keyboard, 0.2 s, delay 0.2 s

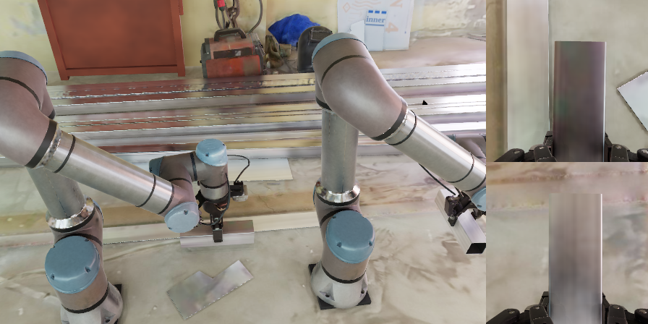R 630 897 805, -1 100 0, 100 1 5, 52. L -76 941 801, 0 100 0, 10 0 -99, 52. Camera 1000, 0 64 77, 100 0 0

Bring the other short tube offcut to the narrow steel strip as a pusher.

R> x41 L> f5 w1 x40
